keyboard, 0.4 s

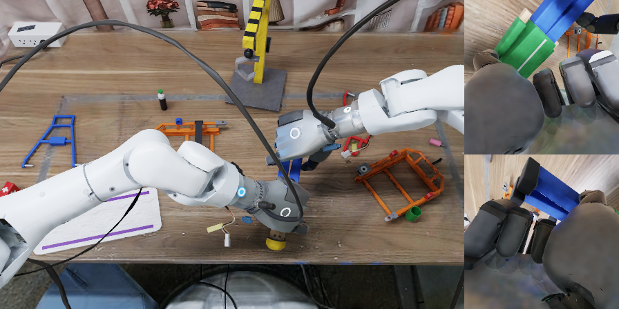R 126 732 420, 7 97 23, 98 -2 -22, 42, tips -37 -144 229, -33 -195 230, -10 -145 132, 11 -149 125, 27 -153 115. L 100 767 325, 11 86 49, 98 0 -22, 70, tips -38 126 238, -37 207 238, -4 146 139, 19 148 135, 33 153 123. Camera 879, 0 86 52, 100 0 0

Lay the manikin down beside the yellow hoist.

R> d11 f21 w31 k4 e16 j6 x42 L> a17 r29 s15 k2 q3 l3 z2
